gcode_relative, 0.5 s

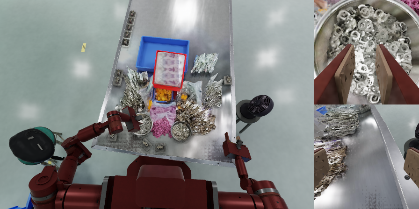R 330 -424 81, 91 -2 -41, -16 -93 -32, 74. L 401 139 58, 16 -37 -92, -93 -38 -1, 18. Camera 79 4 1167, 37 3 -93, 5 -100 -1

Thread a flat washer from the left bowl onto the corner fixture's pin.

T2 G91 G1 X27.0 Y-15.5 Z-18.8 A2.9 B0.3 C-1.7 S17.1
